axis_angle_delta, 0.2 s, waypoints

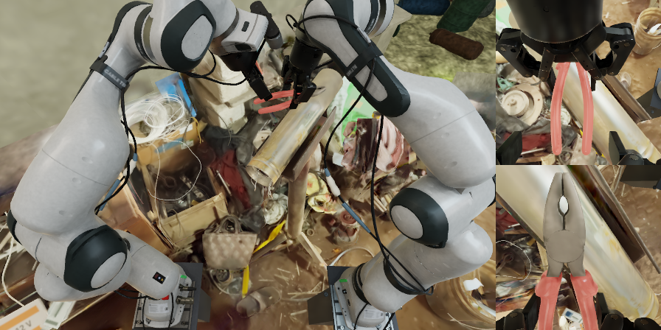R 402 -51 609, -14 19 -97, -94 -34 7, 57. L 377 26 677, 16 -44 -89, -94 -34 0, 84. Camera -163 50 1195, 51 1 -86, 2 -100 0

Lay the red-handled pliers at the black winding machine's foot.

right position: 0.2 0.0 0.0; rotation: -0.81 -0.16 0.56 0.3; gripper: 1.7
left position: -0.1 0.1 0.1; rotation: -0.09 -0.04 0.99 1.0; gripper: 8.4
